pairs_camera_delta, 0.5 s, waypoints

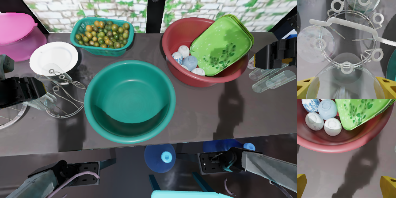R 359 -112 350, -6 -10 99, 100 -7 6, 85. L -373 -16 376, -14 -2 99, 94 -32 13, 62. Camera 570, 4 -40 -92

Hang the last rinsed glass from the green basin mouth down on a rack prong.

R: position x=+0 y=+0 z=+0 grip=+1 | L: position x=+0 y=+8 z=+15 rotation rx=-1.5 ry=-0.7 rz=+0.2 grip=-15
